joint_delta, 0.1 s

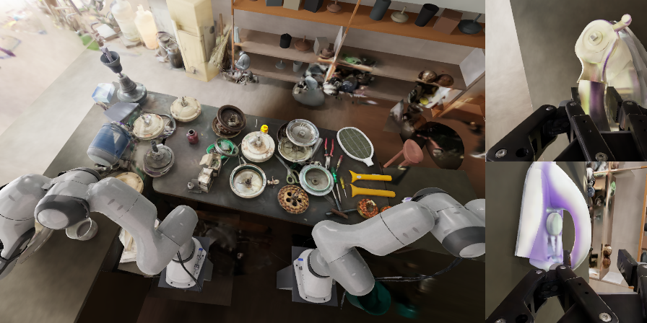R joints -57 43 -37 -95 86 95 -35, 241 -962 163, 86 2 -51, 51 -6 86, 53. L joints 63 42 51 -94 -75 106 -9, -21 1017 175, 56 25 -79, -35 -80 -49, 33. Camera -139 45 1180, 50 3 -87, 9 -100 2

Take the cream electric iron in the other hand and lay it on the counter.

R500500500500500500500499 L506508493495492508512468
